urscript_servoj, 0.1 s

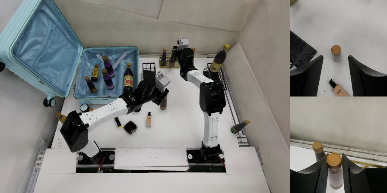R joints 12 127 94 29 0 0, 643 -170 192, 97 21 -7, 21 -98 0, 24. L joints -52 90 71 -7 0 0, 295 -65 209, 55 -70 -45, -79 -62 0, 48. Camera -151 26 953, 50 0 -87, -1 -100 -1
servoj([0.2045, 2.2109, 1.6414, 0.5079, -0.0084, 0.0054]) # right
rq_move(191) # right
servoj([-0.9118, 1.5724, 1.2325, -0.1221, 0.0005, 0.0035]) # left
rq_move(127) # left

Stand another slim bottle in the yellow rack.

servoj([0.2042, 2.3401, 1.8300, 0.4512, -0.0087, -0.0013]) # right
rq_move(255) # right
servoj([-0.8543, 1.4474, 1.2374, -0.2867, -0.0319, -0.0231]) # left
